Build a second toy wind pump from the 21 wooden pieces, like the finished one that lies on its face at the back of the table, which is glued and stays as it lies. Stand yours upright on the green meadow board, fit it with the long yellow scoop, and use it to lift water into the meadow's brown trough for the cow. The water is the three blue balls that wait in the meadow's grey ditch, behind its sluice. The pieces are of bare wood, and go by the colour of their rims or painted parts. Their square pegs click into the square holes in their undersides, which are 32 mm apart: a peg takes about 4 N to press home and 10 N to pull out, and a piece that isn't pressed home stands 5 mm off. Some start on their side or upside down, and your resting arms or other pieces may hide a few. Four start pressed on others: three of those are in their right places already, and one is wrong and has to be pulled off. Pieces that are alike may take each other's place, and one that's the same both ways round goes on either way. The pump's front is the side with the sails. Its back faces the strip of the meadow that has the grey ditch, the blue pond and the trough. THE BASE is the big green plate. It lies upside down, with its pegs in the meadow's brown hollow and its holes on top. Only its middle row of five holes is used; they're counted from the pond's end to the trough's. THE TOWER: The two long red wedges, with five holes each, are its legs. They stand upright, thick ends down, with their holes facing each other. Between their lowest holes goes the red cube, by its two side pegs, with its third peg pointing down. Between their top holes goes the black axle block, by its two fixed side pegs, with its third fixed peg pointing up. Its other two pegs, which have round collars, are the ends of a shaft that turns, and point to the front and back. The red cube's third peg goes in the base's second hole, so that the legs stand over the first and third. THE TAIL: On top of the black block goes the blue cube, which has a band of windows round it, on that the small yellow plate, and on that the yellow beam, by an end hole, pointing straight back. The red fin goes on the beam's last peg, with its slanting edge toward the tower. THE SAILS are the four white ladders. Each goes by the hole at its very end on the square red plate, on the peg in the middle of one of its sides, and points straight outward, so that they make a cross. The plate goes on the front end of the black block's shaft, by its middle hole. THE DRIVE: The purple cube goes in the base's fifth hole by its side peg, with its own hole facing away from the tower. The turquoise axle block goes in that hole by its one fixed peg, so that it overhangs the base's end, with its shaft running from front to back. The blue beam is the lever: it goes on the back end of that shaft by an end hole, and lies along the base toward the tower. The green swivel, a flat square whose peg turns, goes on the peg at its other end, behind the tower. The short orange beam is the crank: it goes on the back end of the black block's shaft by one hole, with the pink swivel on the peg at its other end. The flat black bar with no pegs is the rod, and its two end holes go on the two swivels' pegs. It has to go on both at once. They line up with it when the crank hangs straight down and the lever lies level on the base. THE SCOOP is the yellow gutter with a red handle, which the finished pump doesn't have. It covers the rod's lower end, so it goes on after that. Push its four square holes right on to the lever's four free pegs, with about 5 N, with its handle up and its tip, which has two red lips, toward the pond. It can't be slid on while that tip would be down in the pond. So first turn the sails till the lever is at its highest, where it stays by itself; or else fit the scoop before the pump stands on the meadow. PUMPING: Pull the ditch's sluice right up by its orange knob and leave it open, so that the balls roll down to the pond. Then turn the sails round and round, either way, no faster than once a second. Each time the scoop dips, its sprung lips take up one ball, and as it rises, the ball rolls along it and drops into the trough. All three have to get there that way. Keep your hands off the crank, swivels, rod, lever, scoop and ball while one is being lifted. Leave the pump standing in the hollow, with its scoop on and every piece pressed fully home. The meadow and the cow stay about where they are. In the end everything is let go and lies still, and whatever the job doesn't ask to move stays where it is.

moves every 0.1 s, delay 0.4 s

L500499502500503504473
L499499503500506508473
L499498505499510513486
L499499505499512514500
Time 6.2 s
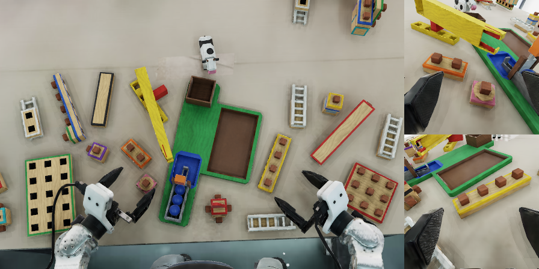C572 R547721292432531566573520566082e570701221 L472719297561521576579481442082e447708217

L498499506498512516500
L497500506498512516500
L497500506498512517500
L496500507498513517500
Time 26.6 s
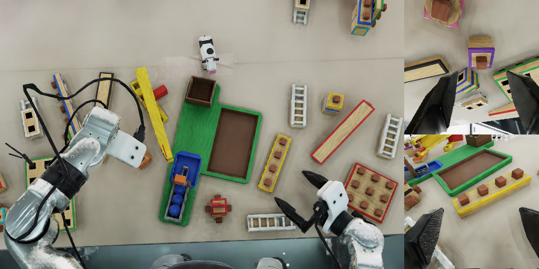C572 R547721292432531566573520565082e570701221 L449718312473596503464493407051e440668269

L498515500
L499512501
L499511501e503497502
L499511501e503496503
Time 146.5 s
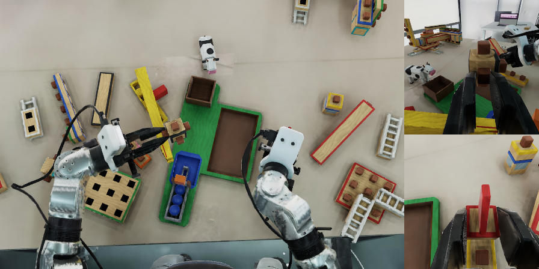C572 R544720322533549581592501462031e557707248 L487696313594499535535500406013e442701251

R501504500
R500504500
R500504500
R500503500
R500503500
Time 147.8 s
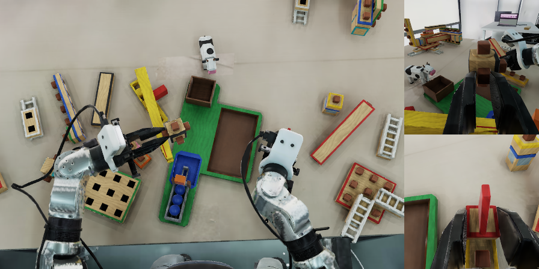C572 R544723322533548581592502462031e557707247 L487696313594499535535500406013e442701251

R500510496496499499490
R500510496496499499490
R500510496496499499490
R500510496496499500490
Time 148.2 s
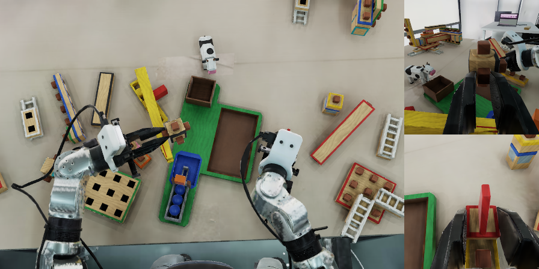C572 R544724322533548581592501462031e557708247 L487696313594499535535500406013e442701251

R500510496496499500490
R500510496496499500490
R501510496496499499490
R501510496496499499490
R501509496496499499490
R500509496496500500490
R500510496496500500490
R500512494495499499490
R500515493494499499490
R500514493494499499490
R500514493494499499490
R500514493494499499490
R500514493495499499490
R500514493495499499490
R500513494495499499490
R500513494494499499490
R500514493494499500490
R500514493494499500490
R500514493494499500490
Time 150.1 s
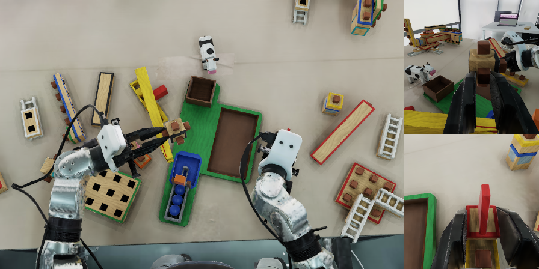C572 R544724322533547582592501462031e557708247 L487696313594499535535500406013e442701251

R500510495496499500490
R500506497497499500490
R500503498498500500490
R500500500500500500490
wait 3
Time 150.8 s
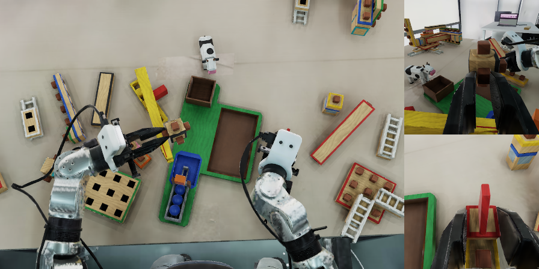C572 R544724322533547582592501462031e557708247 L487696313594499535535500406013e442701251

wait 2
R500493511499494500490
R500485523499489500490
R501479533500486501490
R501478535500485501490
R502482531500487501490
R502487533500486501490
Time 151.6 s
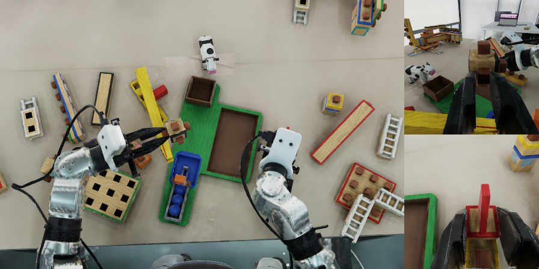C572 R544724323532547582593500464031e557707247 L487696313594499535535500406013e442701251

R502489537500485501490
R503491533500487500490
R504497529500488500490
R504501527501489500490
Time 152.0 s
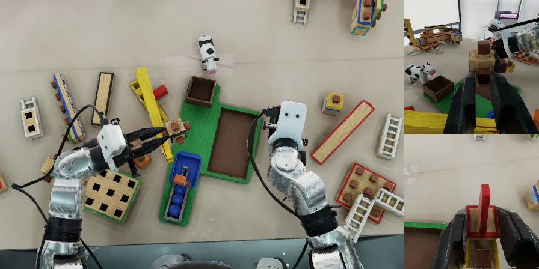C572 R544716335514547587599500484031e561700258 L487696313594499535535500406013e442701251

R505500525502491499490
R506499521502494499490
R503500515502495499490
R503501512502497500490
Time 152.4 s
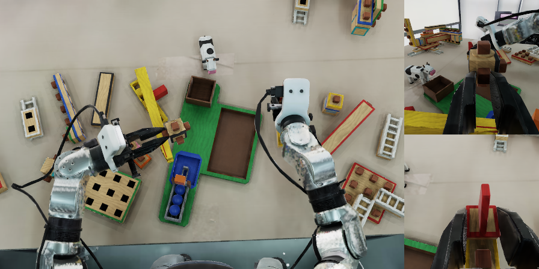C572 R543715345499549587600502500031e562693265 L487696313594499535535500406013e442701251

R503500510502498500490
R502498510503498500490
R502497510503498499490
R502497510503499499490
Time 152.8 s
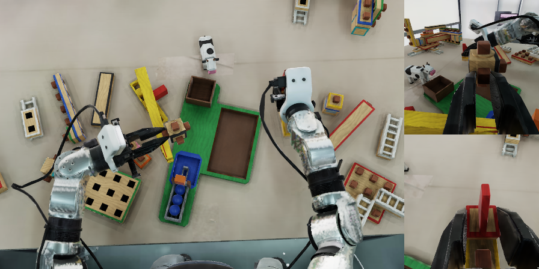C572 R544718351490549586599502511031e559689270 L487696313594499535535500406013e442701251

R502497509503499499490
R503495507
R503492506
R501489506
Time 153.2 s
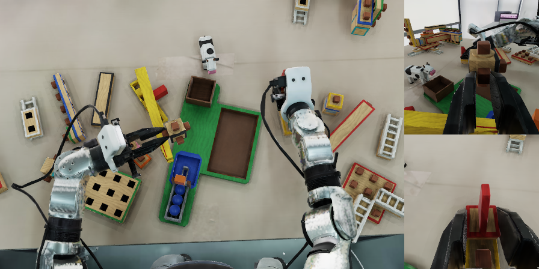C572 R544721353487549586599502514031e556688272 L487696313594499535535500406013e442701251

R500489506
R499489506
R499489506
R500492504
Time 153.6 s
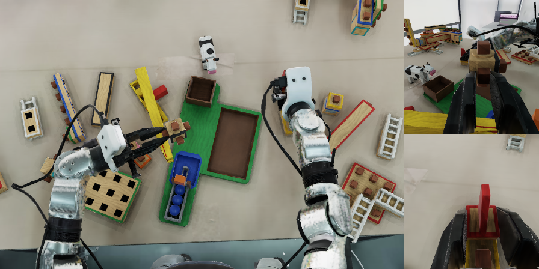C572 R545723353487550586599502514031e555687273 L487696313594499535535500406013e442701251

R501495502
R501497501
R500498501
hold
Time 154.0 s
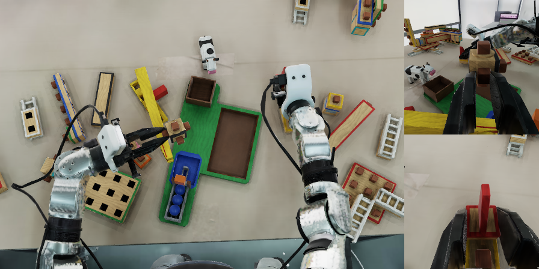C572 R545721354486548587599502515031e554687273 L487696313594499535535500406013e442701251

hold
hold
hold
R501503499
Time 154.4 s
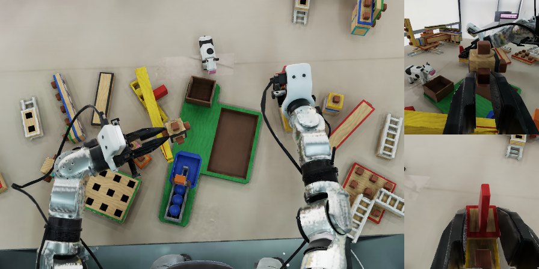C572 R545720355486547587599501515031e554687274 L487696313594499535535500406013e442701251

R501506499
R500506499
R500507499
R499505500
R499507499
R499506499
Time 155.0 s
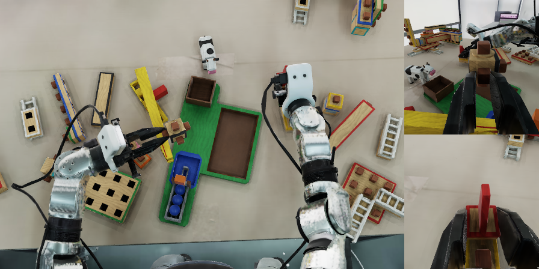C572 R545721355487547587599501514031e554687274 L487696313594499535535500406013e442701251

R498505500
R498505500
R499504500
R499503499
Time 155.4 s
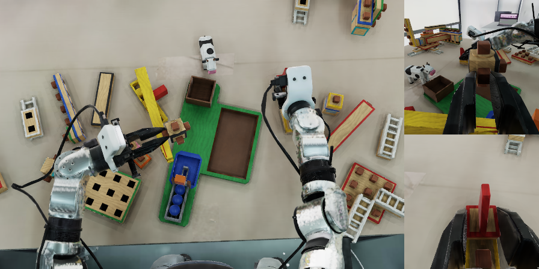C572 R545723355487547587599501514031e553687274 L487696313594499535535500406013e442701251

R499503499
R498502499
R499503499
R499503499
